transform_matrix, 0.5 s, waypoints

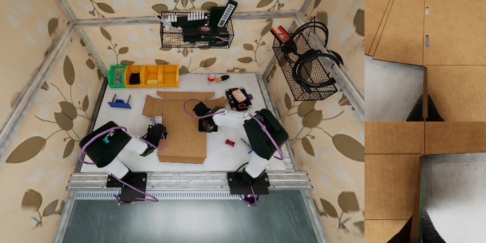R 285 -120 29, 26 -3 -97, -6 -100 1, 3. L 306 160 29, 83 -4 -56, -6 -100 -2, 2. Camera -114 -4 840, 49 3 -87, 0 -100 -4
right matrix: 0.965 -0.061 0.256 0.285 -0.055 -0.998 -0.030 -0.120 0.258 0.015 -0.966 0.029; gripper: 0.003
left matrix: 0.561 -0.063 0.826 0.306 -0.049 -0.998 -0.042 0.160 0.826 -0.017 -0.563 0.029; gripper: 0.002

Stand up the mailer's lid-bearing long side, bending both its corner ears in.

right matrix: 0.968 -0.003 0.253 0.195 0.000 -1.000 -0.012 -0.140 0.253 0.011 -0.967 0.029; gripper: 0.000
left matrix: 0.575 -0.001 0.818 0.208 -0.008 -1.000 0.004 0.146 0.818 -0.009 -0.575 0.027; gripper: 0.000
